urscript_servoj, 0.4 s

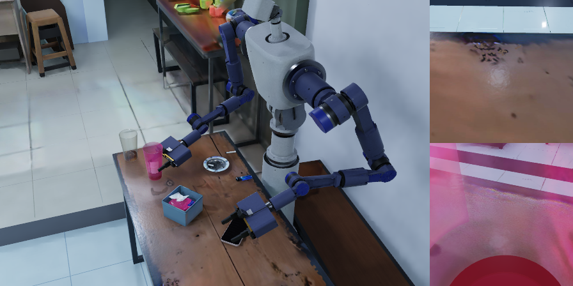R joints -95 78 67 -106 -17 11 21, 492 -151 70, 91 34 -25, 35 -94 2, 69. L joints 108 94 -80 -121 23 26 -16, 369 425 171, 92 0 -38, 0 -100 0, 82. Camera 804 1474 1305, -28 -78 -56, -94 34 0
servoj([-1.6547, 1.3608, 1.1780, -1.8425, -0.3023, 0.1962, 0.3696]) # right
rq_move(41) # right
servoj([1.8929, 1.6379, -1.3878, -2.1172, 0.4056, 0.4477, -0.2813]) # left
rq_move(0) # left

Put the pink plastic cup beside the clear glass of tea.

servoj([-1.5795, 1.4454, 1.3080, -1.7694, -0.3931, 0.2346, 0.4657]) # right
rq_move(167) # right
